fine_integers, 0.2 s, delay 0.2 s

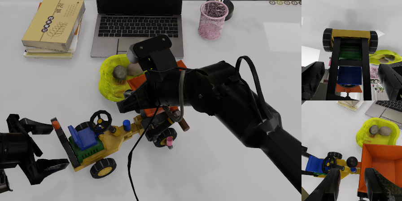R 364 -21 231, 48 50 -72, 56 -81 -18, 34. L 298 168 125, 36 -62 -69, 87 50 1, 77. Camera 6 -37 726, 56 -1 -83, -1 -100 0
36359,-2139,23111,-25178,-6987,-9003,3358,29820,16776,12470,12012,20714,-5031,7687

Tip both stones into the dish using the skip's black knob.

36360,-2142,23107,-25179,-6988,-9003,3316,29251,17333,13737,12065,20627,-5153,7750
